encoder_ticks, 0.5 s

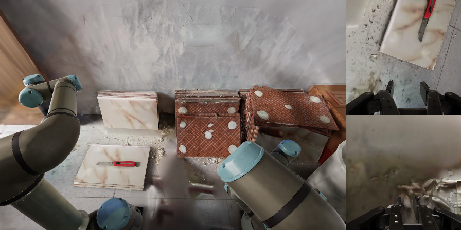R joints 37 -110 157 -137 -90 43, 240 -405 14, 1 0 -100, 100 -9 1, 24. L joints 120 -75 87 -85 -87 -78, 371 691 218, -28 -9 -96, -91 -29 29, 49. Camera -128 58 930, 67 4 -74, 4 -100 -3
2473,794,3833,489,1019,2539,24,3409,1190,3035,1078,1061,1159,49

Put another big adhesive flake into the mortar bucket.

2473,794,3833,489,1019,2539,0,3409,1190,3035,1078,1061,1159,49
